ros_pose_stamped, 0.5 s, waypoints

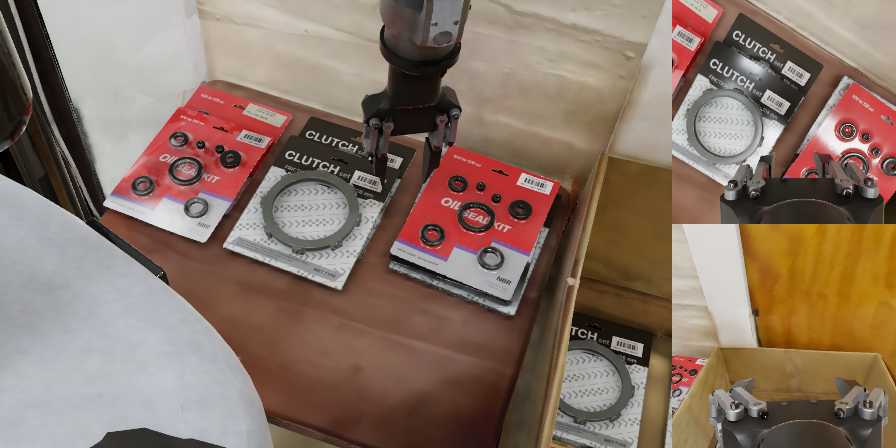R 417 -441 323, 76 32 -57, 39 -92 0, 90. L 460 38 81, 0 0 -100, 74 -67 0, 44. Camera -19 -247 731, 48 37 -80, 62 -79 0
right_pose: {position: {x: 0.4165, y: -0.4410, z: 0.3229}, orientation: {x: -0.868, y: -0.177, z: -0.454, w: 0.095}}
right_gripper: {position: 0.0898}
left_pose: {position: {x: 0.4601, y: 0.0382, z: 0.0812}, orientation: {x: -0.913, y: -0.408, z: 0.001, w: 0.002}}
left_gripper: {position: 0.0436}

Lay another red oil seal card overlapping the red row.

left_pose: {position: {x: 0.4872, y: -0.0448, z: 0.0816}, orientation: {x: -0.953, y: -0.303, z: 0.003, w: 0.000}}
left_gripper: {position: 0.0540}
